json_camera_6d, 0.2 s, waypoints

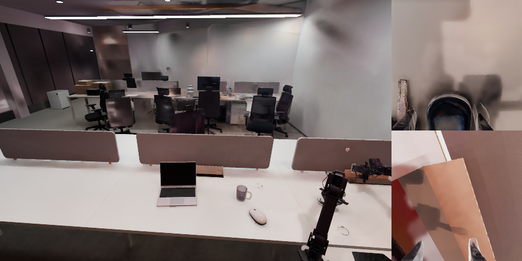R 1326 351 1491, 6 33 94, 38 -88 28, 37. L 932 515 1267, 3 93 38, 44 33 -84, 49. Camera 976, 0 -92 -38
{"right": {"position": [1.326, 0.351, 1.491], "rotation": [-0.921, -0.344, 0.182, 0.384, -0.880, 0.280], "gripper": 0.037}, "left": {"position": [0.932, 0.515, 1.267], "rotation": [0.899, -0.193, 0.394, 0.437, 0.325, -0.838], "gripper": 0.049}}

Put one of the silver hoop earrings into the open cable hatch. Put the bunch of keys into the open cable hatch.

{"right": {"position": [1.321, 0.344, 1.485], "rotation": [-0.909, -0.372, 0.185, 0.412, -0.870, 0.273], "gripper": 0.036}, "left": {"position": [0.932, 0.510, 1.265], "rotation": [0.899, -0.193, 0.394, 0.437, 0.325, -0.838], "gripper": 0.051}}
